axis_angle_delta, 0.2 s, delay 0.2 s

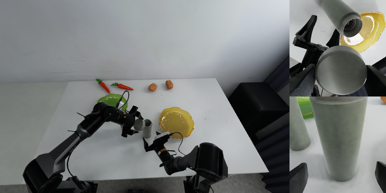R 251 -73 76, 84 38 -39, 40 -92 -4, 87. L 238 -3 266, 16 -54 -82, 83 -38 41, 60. Camera -69 -17 854, 64 -3 -77, -5 -100 0

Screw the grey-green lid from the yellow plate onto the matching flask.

right position: 0.0 -0.2 -0.1; rotation: -0.57 -0.66 0.49 2.0; gripper: 8.8
left position: 0.7 0.2 -1.2; rotation: 0.35 0.32 0.88 10.5; gripper: 1.9
